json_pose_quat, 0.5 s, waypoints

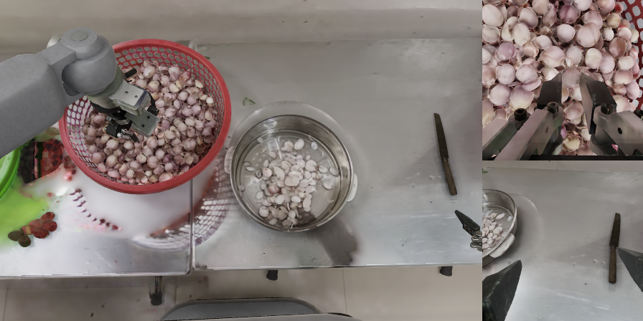R 294 -456 211, 75 31 -59, 37 -93 -3, 88. L 478 219 129, -5 -9 -99, -88 48 1, 16. Camera 114 1 1040, 32 -1 -95, -2 -100 0
{"right": {"position": [0.294, -0.456, 0.211], "rotation": [0.097, -0.876, -0.162, -0.443], "gripper": 0.088}, "left": {"position": [0.478, 0.219, 0.129], "rotation": [0.045, 0.510, -0.858, 0.023], "gripper": 0.016}}

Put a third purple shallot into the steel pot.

{"left": {"position": [0.446, 0.139, 0.199], "rotation": [0.076, 0.519, -0.849, 0.056], "gripper": 0.001}}
